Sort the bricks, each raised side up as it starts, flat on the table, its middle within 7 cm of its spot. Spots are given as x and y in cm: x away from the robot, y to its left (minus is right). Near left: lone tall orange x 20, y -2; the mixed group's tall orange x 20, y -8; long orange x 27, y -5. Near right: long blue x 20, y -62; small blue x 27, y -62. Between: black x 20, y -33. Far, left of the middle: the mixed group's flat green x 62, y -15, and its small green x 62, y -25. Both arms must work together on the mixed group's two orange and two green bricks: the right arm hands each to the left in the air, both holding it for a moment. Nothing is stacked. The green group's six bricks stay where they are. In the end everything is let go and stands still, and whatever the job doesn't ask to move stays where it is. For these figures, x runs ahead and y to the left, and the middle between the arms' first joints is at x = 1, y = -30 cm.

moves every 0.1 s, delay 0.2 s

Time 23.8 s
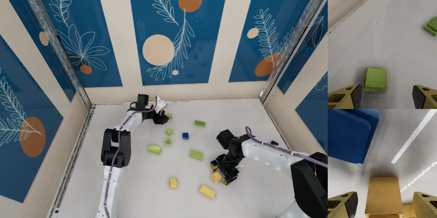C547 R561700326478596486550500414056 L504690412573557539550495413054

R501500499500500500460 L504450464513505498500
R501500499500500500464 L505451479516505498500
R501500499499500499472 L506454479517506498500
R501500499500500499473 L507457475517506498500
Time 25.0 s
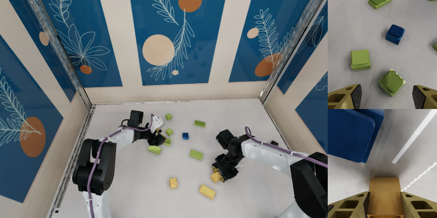C547 R561700326477597487550500414029 L500685374572561532547491412054

R498473504 L509468478515506498500
R496464507 L509469475515506498500
R494457508 L509472464513507498500
R496464505 L509470475514507497500
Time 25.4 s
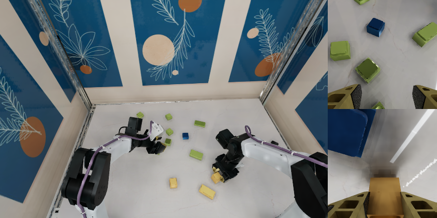C547 R560698325478596485550498414029 L500684362572562531545492411054

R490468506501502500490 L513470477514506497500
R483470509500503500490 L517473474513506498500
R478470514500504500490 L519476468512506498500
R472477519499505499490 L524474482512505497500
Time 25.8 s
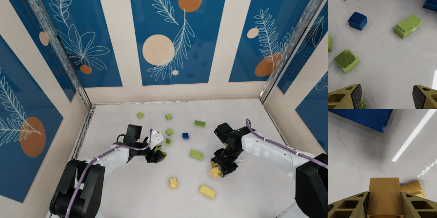C547 R557690328477597487550500414030 L501684351573562529542493409054

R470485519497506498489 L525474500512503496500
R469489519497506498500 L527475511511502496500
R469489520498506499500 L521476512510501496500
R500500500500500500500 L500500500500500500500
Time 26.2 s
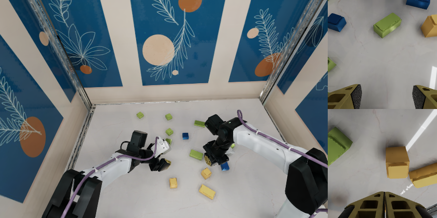C547 R547684335476596489548502412000 L506683342573563527538496407054

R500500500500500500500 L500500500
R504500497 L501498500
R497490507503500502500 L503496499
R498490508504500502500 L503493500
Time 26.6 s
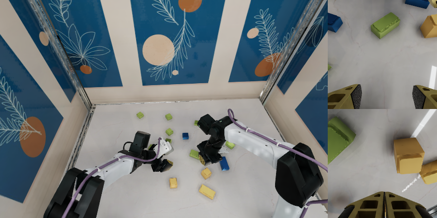C547 R543686335478596486547498412000 L508684342572564526538495407054

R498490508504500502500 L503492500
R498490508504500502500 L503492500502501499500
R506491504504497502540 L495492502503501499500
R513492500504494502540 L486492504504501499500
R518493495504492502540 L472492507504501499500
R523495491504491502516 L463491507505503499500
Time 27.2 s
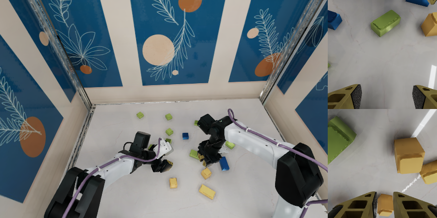C547 R543685335478597486547498412028 L507685342572564527539495408054

R521497489503491502508 L466489504504505498500
R514498493503493501500 L469487501505507498500
R507497496503495501500 L470484502505509497500
R504497498502497501500 L467482506506508497500
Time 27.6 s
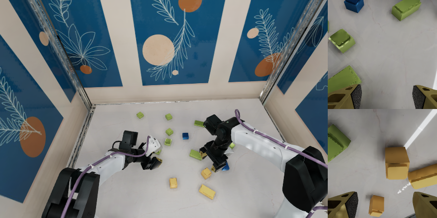C547 R548685334477597487553501415056 L493687346568566531544497410054

R504497498502497501500 L465481508507508496500
R504497498502498501500 L466486506506509496500
R504497498 L466488504504509496500
R503497499 L467487504504509496500
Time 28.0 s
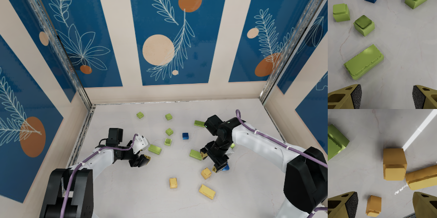C547 R549685333478597487554501416056 L481686349567566533544500410054

R502498501 L467486504505508496500
L467486503505508496500
L469486502504508495500
L474486502503508495500
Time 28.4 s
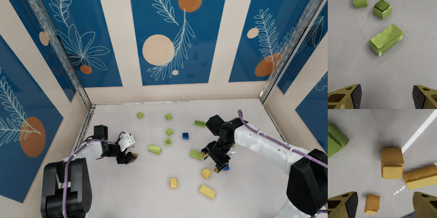C547 R550684333477597488556503417056 L464686353566567534543503410054

L480486500502507494500
L487486498501506494500
L492486497501505493500
L495486498501505493500
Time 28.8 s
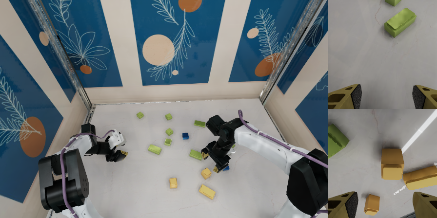C547 R550684333477597488556503417056 L453686356566567533541505409054

L496487499502504493500
L497487500502503493500
L498486499502503493500
L498486500501503493500
